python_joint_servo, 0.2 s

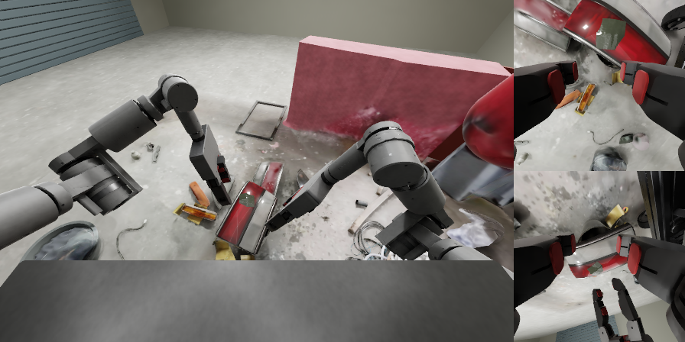R joints 148 -92 41 103 57 -111 30, 441 -88 360, 8 35 -93, -75 64 17, 106. L joints -151 -97 143 -63 -53 100 28, 564 135 350, -5 -18 -98, -100 -7 6, 106. Torso joints 56. Base. Camera 136 2 995, 64 0 -77, 0 -100 0
right.servo_j([2.582, -1.599, 0.709, 1.793, 0.990, -1.940, 0.532])
right.gripper.move(0.106)
left.servo_j([-2.644, -1.690, 2.501, -1.097, -0.923, 1.744, 0.493])
left.gripper.move(0.106)
torso.move(0.056)
base.move(0.000, 0.000, 0.000)

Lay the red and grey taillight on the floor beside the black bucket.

right.servo_j([2.562, -1.570, 0.696, 1.816, 0.981, -1.926, 0.472])
left.servo_j([-2.632, -1.682, 2.513, -1.089, -0.927, 1.736, 0.593])
left.gripper.move(0.105)
